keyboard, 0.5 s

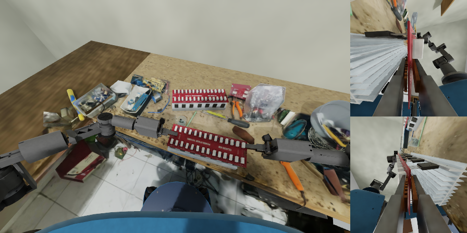R 273 446 162, -94 23 24, 26 96 8, 4. L -10 451 218, 97 16 -18, 12 -97 -21, 7. Base. Head 0 56. Camera 554, -1 83 56, 100 1 0

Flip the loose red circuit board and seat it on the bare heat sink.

R> d3 f14 w10 k7 j1 x4 L> d3 f10 w9 k7 j3 x7
